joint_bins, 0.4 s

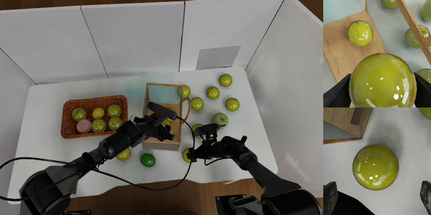R joints 9 83 -30 34 36 -29, 218 -192 86, 11 37 -92, 23 -91 -33, 86. L joints -51 103 -75 4 31 -18, 316 -49 187, 37 -41 -83, -57 -81 14, 64. Camera 28 -35 956, 43 -2 -90, -8 -100 -1

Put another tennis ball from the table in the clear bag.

149 156 136 167 92 100 222 128 121 128 129 131 126 221
